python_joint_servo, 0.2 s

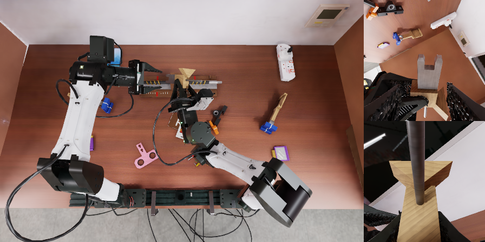R joints 48 90 41 64 35 29, 359 9 322, 95 21 22, 30 -74 -60, 24. L joints -5 99 98 -61 56 -91, 375 83 315, 21 -85 -49, 88 -5 47, 42. Camera 38 5 903, 31 0 -95, 0 -100 0
right.servo_j([0.845, 1.569, 0.715, 1.124, 0.610, 0.500])
right.gripper.move(0.024)
left.servo_j([-0.079, 1.720, 1.706, -1.060, 0.982, -1.583])
left.gripper.move(0.042)

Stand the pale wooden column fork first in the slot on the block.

right.gripper.move(0.000)
left.servo_j([-0.070, 1.716, 1.730, -1.070, 0.983, -1.570])
left.gripper.move(0.043)
